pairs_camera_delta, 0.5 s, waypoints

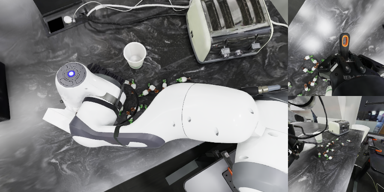R -229 66 860, -17 35 92, -88 -47 1, 35. Camera 955, 0 -24 -97

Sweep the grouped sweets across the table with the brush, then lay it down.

position x=-56 y=-7 z=-31 rotation rx=-10.5 ry=+0.0 rz=+24.0 grip=-35
